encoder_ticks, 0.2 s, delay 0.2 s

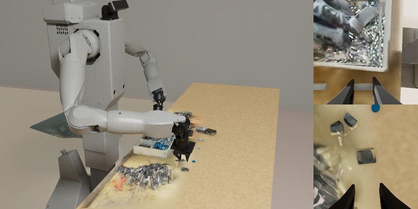R joints -33 -46 41 83 15 -20 80, 601 -275 83, -1 32 -95, 100 -2 -1, 32. L joints 18 63 -66 -120 15 32 29, 307 118 14, 5 -53 -85, -100 -10 0, 23. Camera 973 -1651 874, -33 88 -34, 94 35 0
1675,1528,2514,2987,2219,1819,2954,32,2254,2765,1296,687,2224,2412,2374,23

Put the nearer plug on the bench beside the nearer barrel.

1675,1528,2514,2987,2219,1819,2954,33,2293,2786,1326,639,2255,2451,2411,13
